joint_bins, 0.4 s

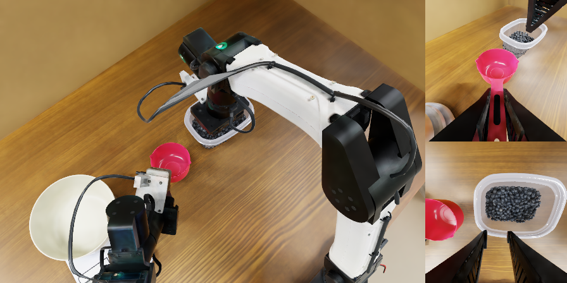R joints -4 111 89 -62 0 -1, 392 -280 111, 12 0 -99, -5 -100 -1, 29. L joints -41 113 57 20 9 7, 366 -102 82, 51 -64 -57, -79 -62 -1, 19. Camera 145 -44 745, 32 -29 -90, -68 -74 0

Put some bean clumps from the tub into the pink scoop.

128 127 127 128 128 128 77 128 128 128 127 127 128 0
